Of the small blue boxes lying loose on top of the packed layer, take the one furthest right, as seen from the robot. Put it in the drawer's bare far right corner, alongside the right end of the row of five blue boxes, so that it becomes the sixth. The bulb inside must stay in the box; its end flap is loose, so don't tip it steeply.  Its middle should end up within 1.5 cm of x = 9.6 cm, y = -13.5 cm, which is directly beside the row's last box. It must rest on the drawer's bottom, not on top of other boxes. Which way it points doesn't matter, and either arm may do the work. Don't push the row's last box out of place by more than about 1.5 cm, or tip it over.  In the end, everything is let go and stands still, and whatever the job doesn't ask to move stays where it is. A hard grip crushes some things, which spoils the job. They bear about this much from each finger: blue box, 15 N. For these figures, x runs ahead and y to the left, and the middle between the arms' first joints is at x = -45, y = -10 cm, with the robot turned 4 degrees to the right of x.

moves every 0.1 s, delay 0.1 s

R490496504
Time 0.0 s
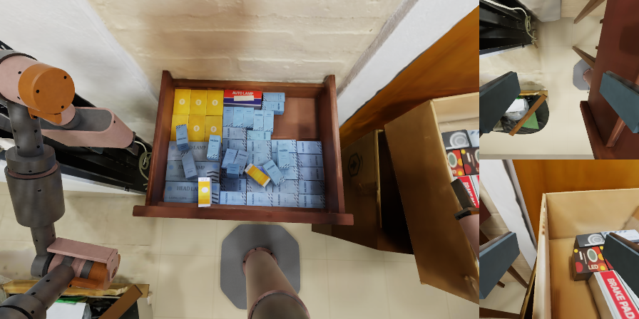C577 R628635267502538593600501498078e635608116 L422636286499600495600501496078e414614227

R477493507 L501502499
R463488511497500501500 L501502499
R454486514494500501500
R444484516490499502500
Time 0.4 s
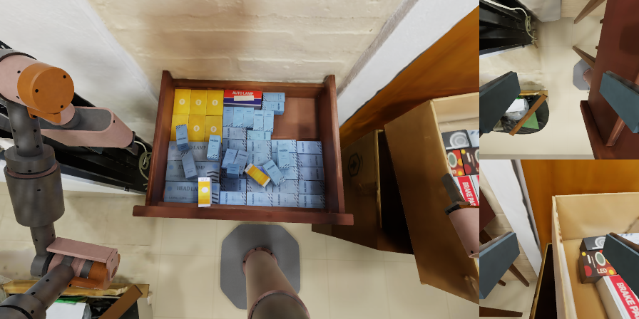C577 R618632270502541591600500498078e624613121 L422636286499600495600501496078e414613228

R437485517487499502500
R433485517486499502500
R431488516485499502500
R431492513485499501467e447504563
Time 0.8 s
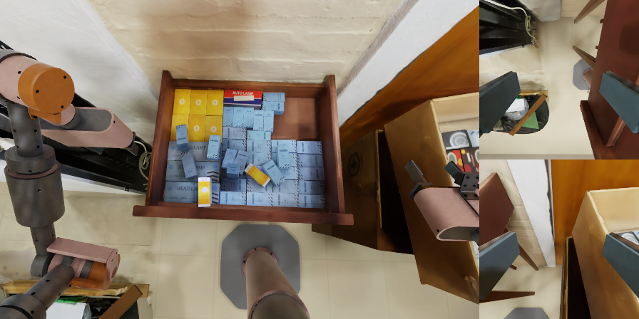C577 R595628276502559581600499498078e597621142 L422636286499600495600501496078e414614227

R429495512485499501467e475507570
R430496512485497499485
R430496512485497499500
R431498512486497500500e503496591
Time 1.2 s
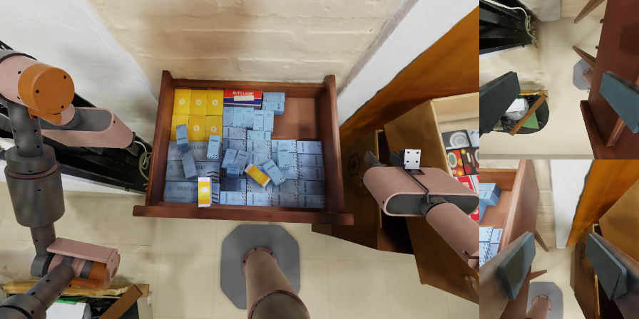C577 R569628281501577564600500498047e584623171 L422636286499600495600501496078e414614227

R433500511486497499500e506488590
R436507511485497498500
R436512512485496498500
R445517510487497498500e503470567
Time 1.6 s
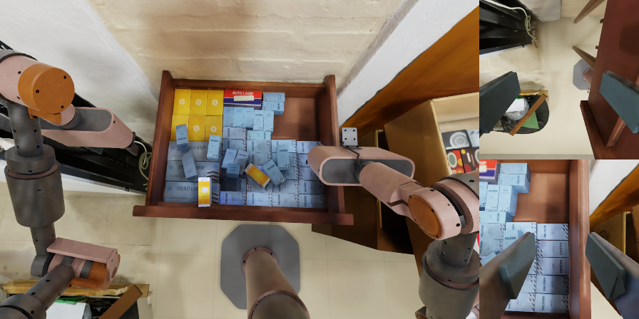C577 R542630286500589546600501499046e585617205 L422636286499600495600501496078e414614227

R456519508489497498500e505471555
R470515507495498498500
R480514505
R489509500
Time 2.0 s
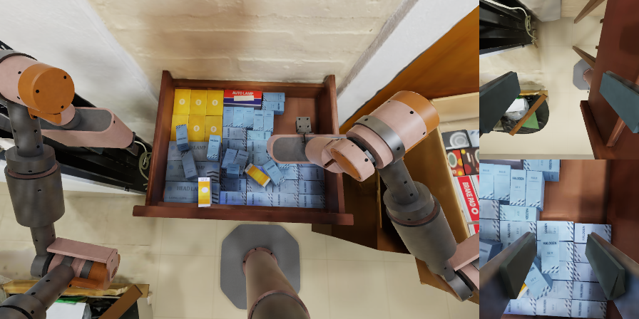C577 R526636290500594535600500501046e585607224 L422636286499600495600501496078e414614227

R496504498
R498501499
R498501499
R498501498
hold
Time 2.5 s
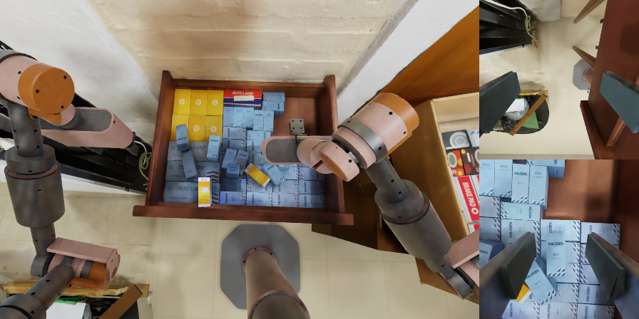C577 R524638290500594535600499501046e585607225 L422636286499600495600501496078e414614227

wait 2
R498508498499499501500
R495514497
R496522497
R498527498e514503505
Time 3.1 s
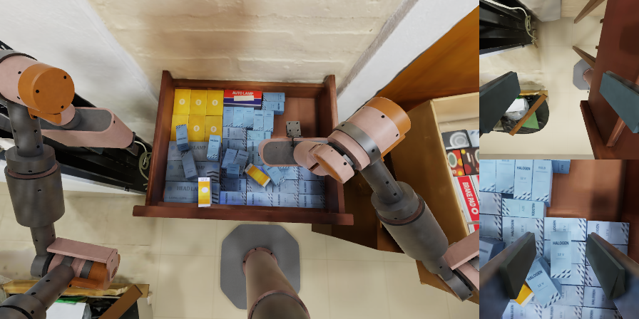C577 R522641289499594535600501502046e586608224 L422636286499600495600501496078e414614227

R500524498e516501509
R502519501
R501512501
R501509500
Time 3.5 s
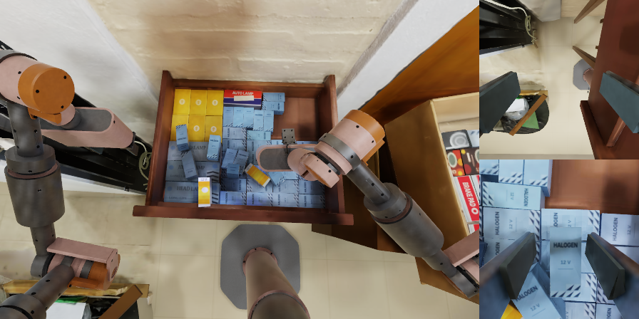C577 R522650289499594535600500502046e590609225 L422636286499600495600501496078e414614227

R500505500500500500479e507498507
R500502500500500500479e506497508
R501500501500499499492
hold
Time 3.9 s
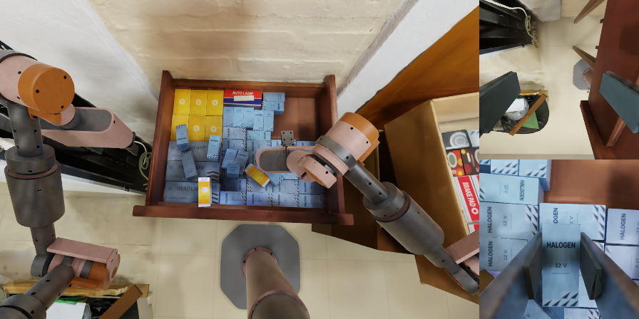C577 R522652288499594534600501502027e591609226 L422636286499600495600501496078e414614227

hold
hold
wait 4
R501495501
R501489502
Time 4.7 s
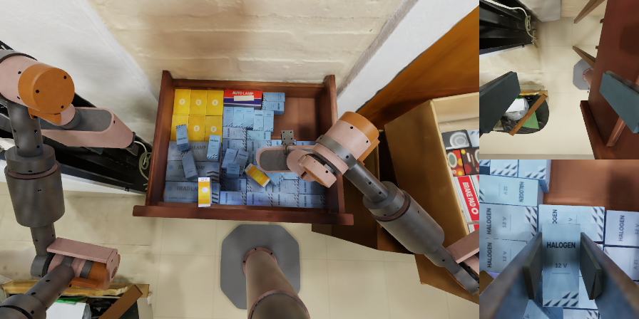C577 R522652289499594534600500503027e591608227 L422636286499600495600501496078e414614227

R501484510500501500500
R501480517e503484521
R503486528501502500500e504480525
R505493537
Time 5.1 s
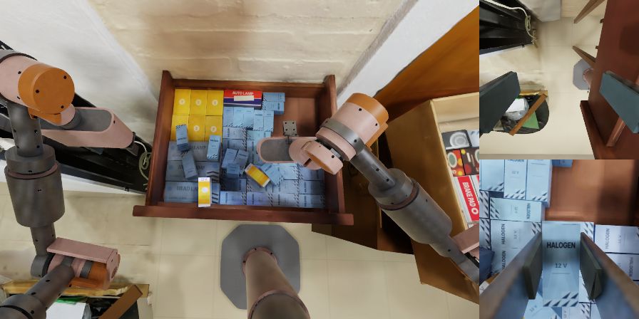C577 R522646293499594534600500502027e591604232 L422636286499600495600501496078e414614227

R506498541501503500500
R506500541500503500500
R505504533
R503507525500502500500
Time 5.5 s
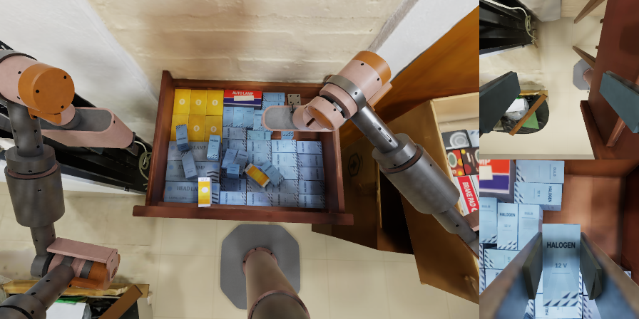C577 R526646309501594535600499498027e591597239 L422636286499600495600501496078e414614227

R502509515
R501508509
R500504504
hold
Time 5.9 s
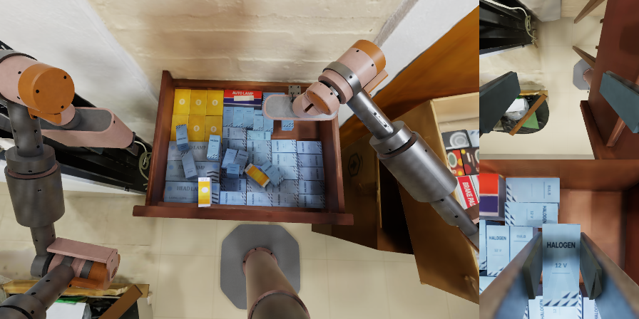C577 R527649315502594535600499497027e590595241 L422636286499600495600501496078e414614227

hold
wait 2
R498503497
R496507494
R496511495
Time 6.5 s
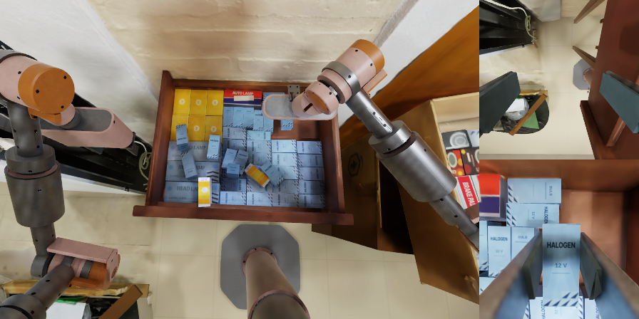C577 R526649315501594535600500497027e589595240 L422636286499600495600501496078e414614227

R498514497
R500515499
R500516499
R501514500
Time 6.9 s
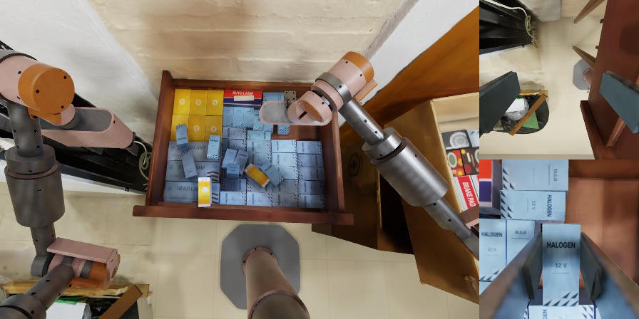C577 R525654314501594535600500497027e589596239 L422636286499600495600501496078e414614227

R501511499
R500507499
R500505500
R500503500e503499503
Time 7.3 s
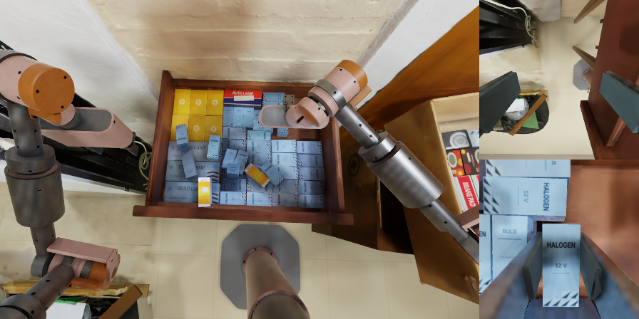C577 R525658314501594535600500497027e589597238 L422636286499600495600501496078e414614227

Re504499503
hold
hold
hold
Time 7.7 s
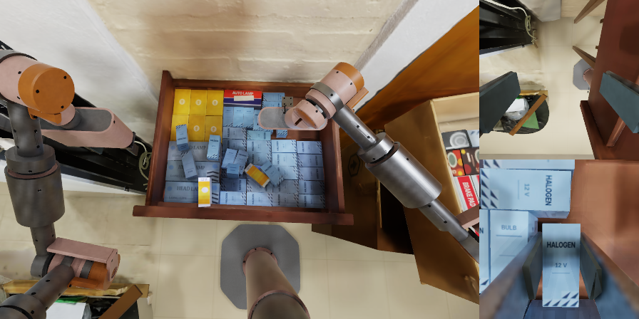C577 R524659313501594535600500498027e589597238 L422636286499600495600501496078e414614227

R500500500500500500506
R500500500500500500506
R501499500
R500498500
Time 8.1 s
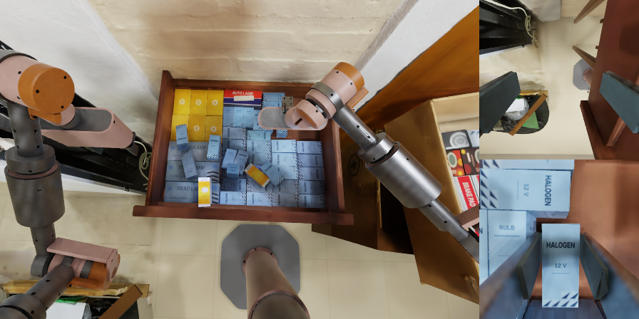C577 R524659313501594535600500498032e589597238 L422636286499600495600501496078e414614227

R500492500
R500485500
R500475499
R500468499
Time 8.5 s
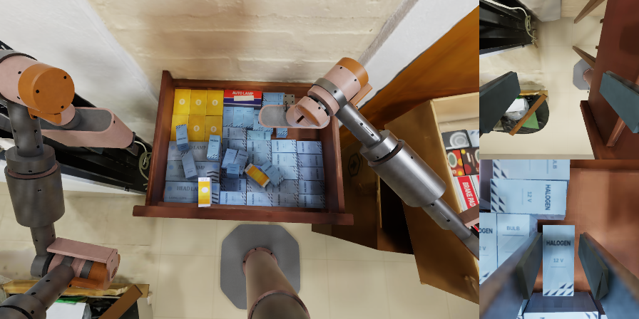C577 R525655313501594535600499498032e590596239 L422636286499600495600501496078e414614227

R499464496500500501517
R499463493501500501517
R499471492501500500505
R500479493
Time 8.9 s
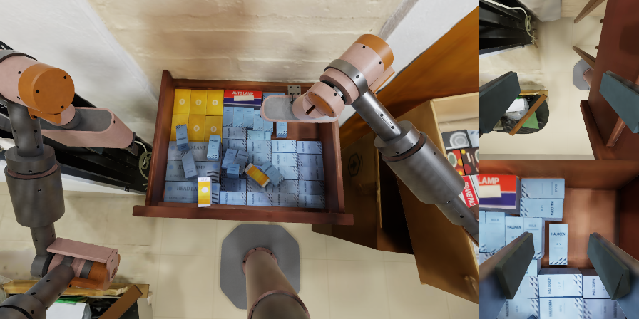C577 R525641311501594535600500497049e590593242 L422636286499600495600501496078e414614227

R500489496
R499497499
hold
hold
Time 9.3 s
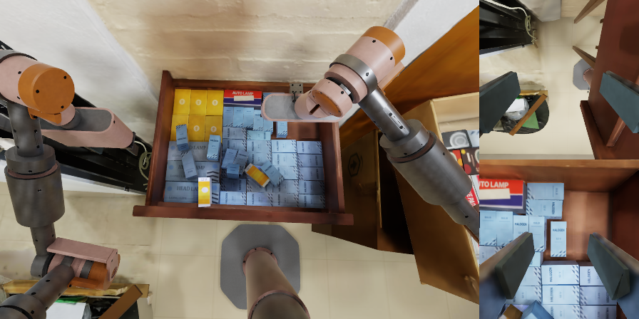C577 R525637310501594535600500497049e590593242 L422636286499600495600501496078e414614227

hold
hold
hold
hold
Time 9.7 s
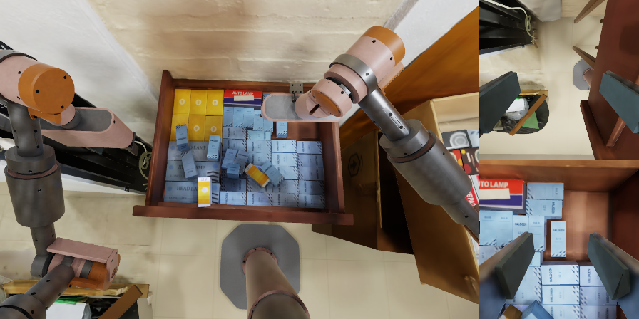C577 R525637310501594535600500497049e590593242 L422636286499600495600501496078e414614227

hold
hold
hold
hold
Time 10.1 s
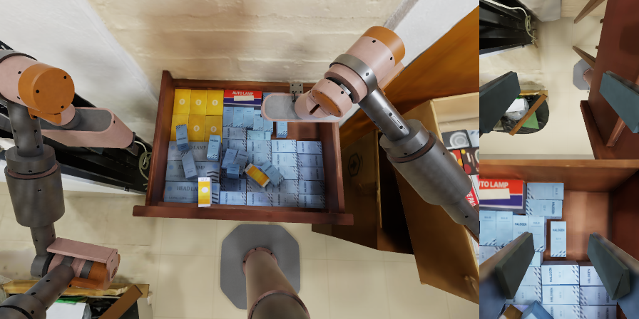C577 R525637310501594535600500497049e590593242 L422636286499600495600501496078e414614227

hold
hold
hold
hold
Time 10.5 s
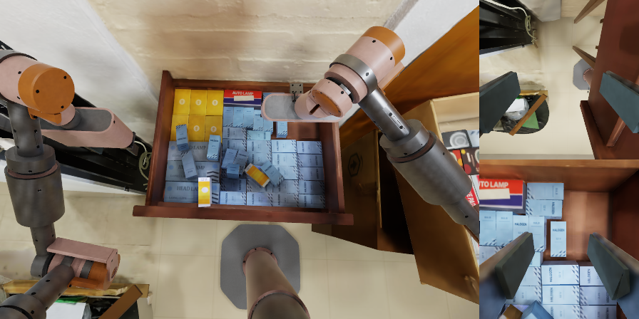C577 R525637310501594535600500497049e590593242 L422636286499600495600501496078e414614227

done
